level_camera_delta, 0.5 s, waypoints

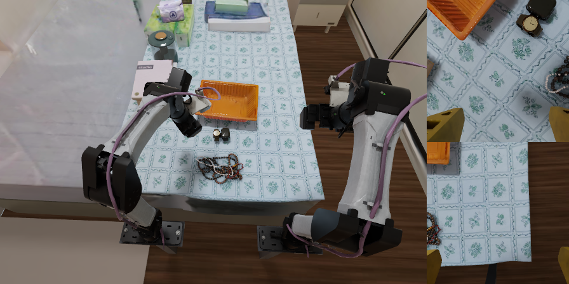R 312 533 389, 2 89 45, 100 1 -6, 94. L -90 657 486, 17 92 36, 59 19 -78, 69. Camera 843, 0 85 52, 100 0 0

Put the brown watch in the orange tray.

L597610548500567520499
